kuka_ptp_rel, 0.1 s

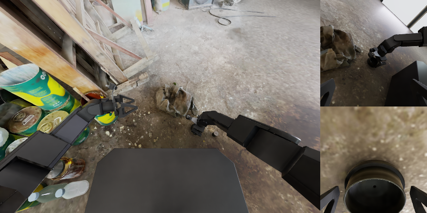R joints -29 22 61 -39 -19 31 40, 477 -242 28, -1 0 -100, 87 -50 -1, 94. L joints 13 -36 -27 73 74 -53 -37, 499 158 323, 25 -93 -26, -75 -35 56, 99. Torso joints 315. Base. Camera 217 26 785, 50 0 -86, 0 -100 0

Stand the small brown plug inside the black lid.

R: PTP_REL {A1 0.00, A2 0.00, A3 0.00, A4 -0.14, A5 0.00, A6 0.00, A7 0.66}
R: GRIP(95.0)
L: GRIP(99.9)
